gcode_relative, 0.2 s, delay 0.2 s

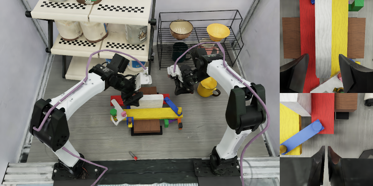R 325 -151 127, -1 70 -71, 100 1 0, 5. L 274 30 167, 1 -71 -70, -100 -2 0, 59. Camera -193 21 953, 53 0 -85, -2 -100 -1

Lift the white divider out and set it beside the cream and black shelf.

T1 G91 G1 X0.3 Y0.1 Z-0.4 A0.0 B0.0 C0.0 S5.3
T2 G91 G1 X-0.4 Y-6.3 Z-9.3 A-0.2 B-0.3 C0.0 S58.5
